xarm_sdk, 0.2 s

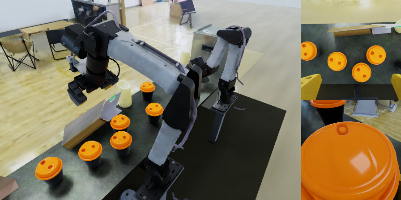R 293 -240 44, 62 66 -43, 74 -68 2, 94. L 269 346 309, 45 -3 -89, 0 -100 3, 94. Camera -196 606 663, 51 -61 -61, -77 -64 0
right.set_servo_cartesian([292.7, -240.0, 43.5, 177.9, -64.6, 49.3])
right.set_gripper_position(850)
left.set_servo_cartesian([268.8, 346.1, 309.4, 178.0, -26.7, 0.9])
left.set_gripper_position(850)

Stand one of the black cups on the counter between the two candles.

right.set_servo_cartesian([296.8, -235.4, 33.8, 180.7, -63.3, 46.7])
left.set_servo_cartesian([268.9, 346.1, 309.5, 178.0, -26.7, 0.9])
